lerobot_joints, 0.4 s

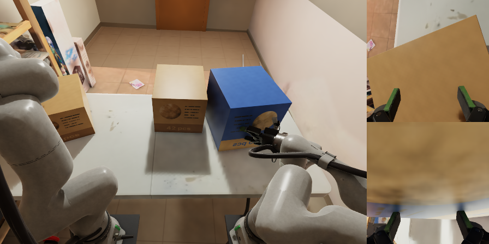R joints 54 -77 -113 -162 -24 167 -20, 440 -327 147, 61 71 -34, 10 -50 -86, 91. L joints 37 17 1 -100 -34 120 140, 586 636 285, 39 -31 -87, -92 -18 -35, 90. Camera -230 22 919, 69 -4 -72, -1 -100 5
{"right_j1.pos": 53.7, "right_j2.pos": -77.2, "right_j3.pos": -112.6, "right_j4.pos": -161.6, "right_j5.pos": -23.7, "right_j6.pos": 167.2, "right_j7.pos": -20.3, "right_grip.pos": 100, "left_j1.pos": 37.1, "left_j2.pos": 17.3, "left_j3.pos": 0.8, "left_j4.pos": -100.0, "left_j5.pos": -34.1, "left_j6.pos": 119.9, "left_j7.pos": 139.8, "left_grip.pos": 100}

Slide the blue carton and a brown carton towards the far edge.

{"right_j1.pos": 57.4, "right_j2.pos": -77.5, "right_j3.pos": -111.6, "right_j4.pos": -160.8, "right_j5.pos": -23.4, "right_j6.pos": 170.9, "right_j7.pos": -18.3, "right_grip.pos": 100, "left_j1.pos": 39.7, "left_j2.pos": 18.5, "left_j3.pos": 2.9, "left_j4.pos": -97.8, "left_j5.pos": -33.6, "left_j6.pos": 120.0, "left_j7.pos": 142.2, "left_grip.pos": 99}
